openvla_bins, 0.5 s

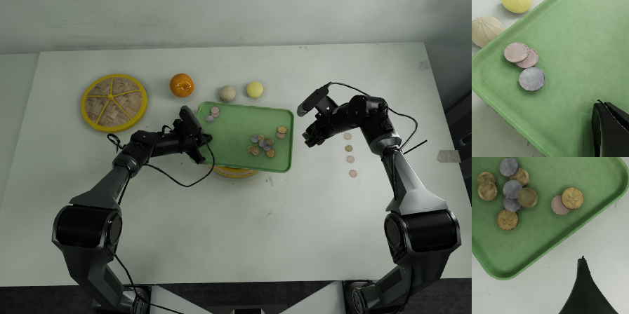R 206 -71 853, -29 12 95, 69 -66 30, 37. L -83 -54 912, 65 -13 75, 52 79 -32, 0. Camera 912, -2 -36 -93

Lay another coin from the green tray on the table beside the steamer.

96 114 136 136 120 113 96 128 128 128 128 128 128 0
